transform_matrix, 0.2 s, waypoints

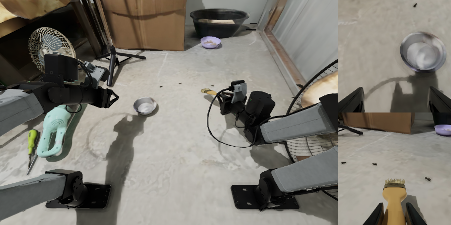R 369 -223 125, 93 33 -18, 34 -94 1, 22. L 319 243 173, 69 -28 -67, -38 -93 -1, 62. Camera -80 -1 545, 64 1 -77, 1 -100 -1
right matrix: 0.163 0.341 0.926 0.369 0.065 -0.940 0.334 -0.223 0.985 0.005 -0.175 0.125; gripper: 0.022
left matrix: 0.616 -0.379 0.691 0.319 -0.257 -0.926 -0.278 0.243 0.745 -0.006 -0.667 0.173; gripper: 0.062

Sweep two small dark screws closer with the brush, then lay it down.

right matrix: 0.164 0.343 0.925 0.372 0.066 -0.939 0.336 -0.222 0.984 0.006 -0.176 0.122; gripper: 0.019
left matrix: 0.616 -0.378 0.691 0.319 -0.256 -0.926 -0.278 0.243 0.745 -0.005 -0.667 0.173
